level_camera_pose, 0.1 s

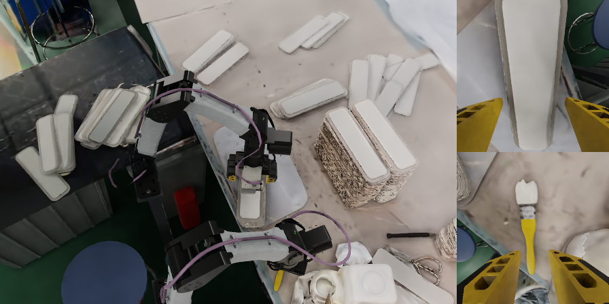R 157 1177 366, 8 98 16, 95 -3 -31, 40. L 67 1180 626, -3 99 -16, -100 -2 6, 93. Camera 1225, 0 85 52, 100 0 0
R539794342508598516595497469040 L517795407497599484400498506093

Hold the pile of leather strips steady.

R533790345508593535597501477054 L517794409499600493400500506094
